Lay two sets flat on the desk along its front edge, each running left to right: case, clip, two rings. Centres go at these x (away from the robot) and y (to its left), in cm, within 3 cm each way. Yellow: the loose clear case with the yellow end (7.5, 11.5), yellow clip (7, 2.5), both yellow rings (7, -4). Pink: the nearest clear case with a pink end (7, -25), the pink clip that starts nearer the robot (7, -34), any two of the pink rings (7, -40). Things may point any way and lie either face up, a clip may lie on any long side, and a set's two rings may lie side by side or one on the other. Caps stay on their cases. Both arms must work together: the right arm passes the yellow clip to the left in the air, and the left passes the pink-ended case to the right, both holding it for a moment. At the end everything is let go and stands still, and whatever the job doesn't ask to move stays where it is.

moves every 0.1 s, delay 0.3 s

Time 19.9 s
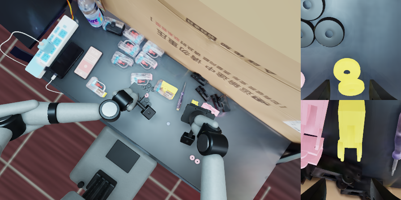C585 R541690256515592536407501538035e524607165 L479708268500600501432500426032e398631244

hold
R498506498 L499500500500500500491
R494513494500502500500 L499501499500500500491
R495522494 L499501499500500500483
R499526495 L499500500500500500485
R501520497 L499493500500500499487
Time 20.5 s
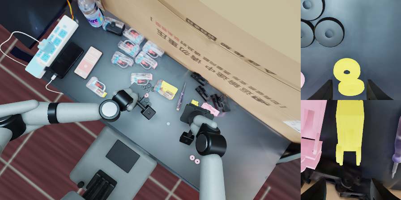C585 R541691256515592536407501538035e524607165 L479708268500600501432500426027e398631244

R498513499 L499487500500501499492
R497508502 L496486495500511500492
R499508502 L492488490500521501492
R500509500 L488493484499529501490
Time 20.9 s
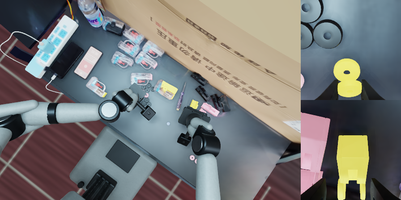C585 R541700254516592535408501540035e524612165 L479707267500600501432501427018e397631244

R500509500 L485498482499533502490
R499508501 L485500484500532502490
R499507501 L488499486500530501490
R499503501 L491498490501526500490
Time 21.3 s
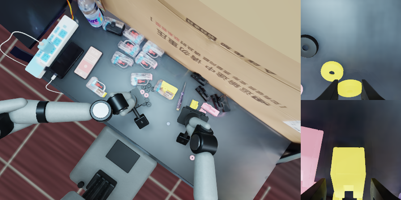C585 R540704254516592535408501539035e523614166 L477703262501600500411501454018e392625245

L492499492501522500490
L493505493501517500490
R500499502 L495510495501514500490
R500499502 L495512498500507500490
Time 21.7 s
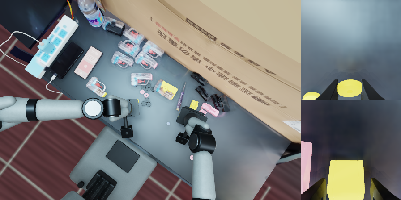C585 R540706254516592535408501539035e522615167 L473704256500600499400500490018e388621246

L498510499
L500505499
L500503498
hold
